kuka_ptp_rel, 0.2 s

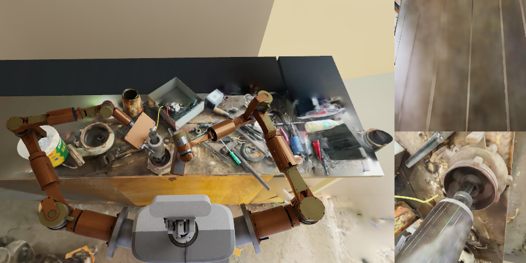R joints 4 93 27 -106 66 103 -146, 303 50 230, 39 23 -89, -92 18 -36, 84. L joints -3 44 -7 -108 -134 54 -127, 368 147 221, -31 -64 -70, 90 -43 -1, 69. Camera -122 -41 1217, 49 -1 -87, -2 -100 0

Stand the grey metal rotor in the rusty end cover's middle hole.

R: GRIP(84.0)
L: PTP_REL {A1 0.24, A2 0.13, A3 0.19, A4 -0.01, A5 0.23, A6 -0.31, A7 0.08}
L: GRIP(27.7)
